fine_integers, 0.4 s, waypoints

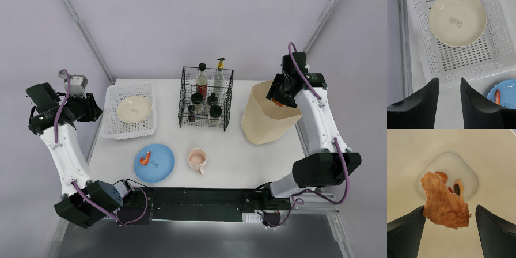R 367 -343 264, 56 -33 -76, -47 -88 4, 62. L 286 410 290, 83 -7 -56, -8 -100 0, 26. Camera -123 10 837, 51 2 -86, 2 -100 -1
36662,-34320,26439,26924,-6454,9863,6215,28590,41015,28995,27369,-1078,14594,2619

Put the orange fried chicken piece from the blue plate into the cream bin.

37905,-34116,11842,28202,-7109,8076,2162,28609,41023,29004,27372,-1102,14603,2618
